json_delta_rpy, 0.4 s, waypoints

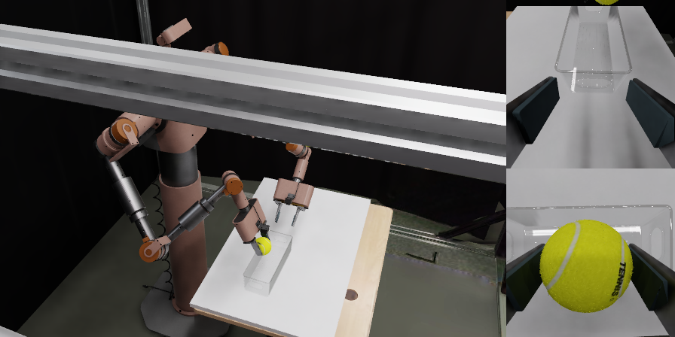R 468 -274 127, 42 -2 -91, -6 -100 -1, 64. L 497 -88 102, -4 -79 -61, -100 4 0, 61. Camera 865 -1476 1328, -28 78 -56, 94 34 0

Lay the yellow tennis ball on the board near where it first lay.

{"right": {"position": {"x": -87.9, "y": 129.4, "z": -16.6}, "rotation": {"roll": 0.1, "pitch": 0.0, "yaw": 0.3}, "grip": 0.71}, "left": {"position": {"x": 0.2, "y": 0.1, "z": 0.0}, "grip": 0.78}}
